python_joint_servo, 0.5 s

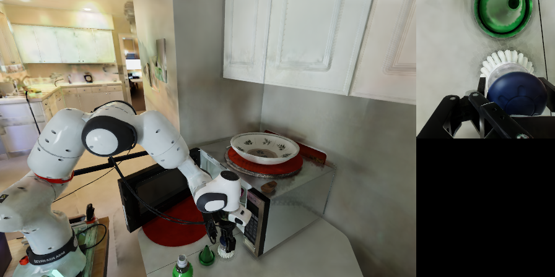R joints -20 37 8 -112 -9 149 3, 595 -117 48, -1 2 -100, 16 99 2, 58. Camera 287 -660 777, 36 86 -37, 92 -39 0
arm.servo_j([-0.341, 0.644, 0.139, -1.963, -0.157, 2.605, 0.059])
arm.gripper.move(0.058)

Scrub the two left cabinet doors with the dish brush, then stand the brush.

arm.servo_j([-0.319, 0.649, 0.118, -1.977, -0.175, 2.632, 0.087])
arm.gripper.move(0.019)
